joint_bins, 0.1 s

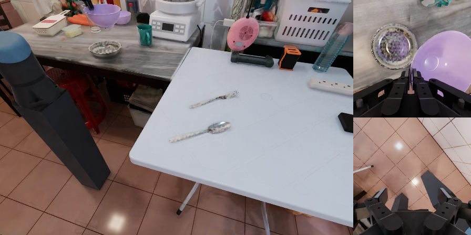R joints -204 -117 114 -86 -90 19, 324 -247 302, 0 -1 -100, -68 -74 1, 85. L joints -109 -106 120 -106 -106 -9, 59 621 227, 27 -5 -96, 94 -17 28, 5. Camera 677 -130 439, -18 67 -72, 96 28 2

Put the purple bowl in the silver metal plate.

128 128 128 128 128 128 255 137 134 127 125 128 137 0
